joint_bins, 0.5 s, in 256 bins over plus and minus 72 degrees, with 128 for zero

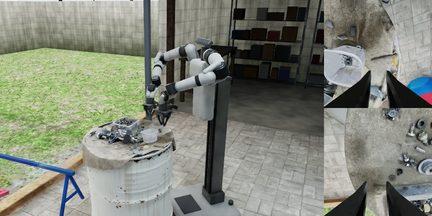R joints -61 50 -81 -121 -22 28 -68, 355 -77 89, 1 0 -100, 79 61 1, 27. L joints -65 69 -73 -113 -28 -28 -65, 362 210 140, 1 1 -100, -41 91 0, 21. Camera 896 1711 823, -31 -89 -34, -94 33 0

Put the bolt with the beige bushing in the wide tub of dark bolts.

132 96 134 164 112 77 122 75 127 161 114 115 121 131 144 59
